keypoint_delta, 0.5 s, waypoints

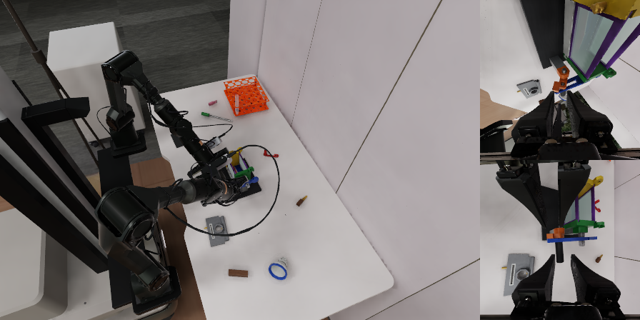R -31 832 527, 25 85 47, 85 -42 31, 28. L -70 840 590, 55 73 -40, 83 -45 33, 21. Camera 959, 0 78 63, 100 0 0

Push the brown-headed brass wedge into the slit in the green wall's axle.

R620498532517485530535496473 L501500501502498500494502496
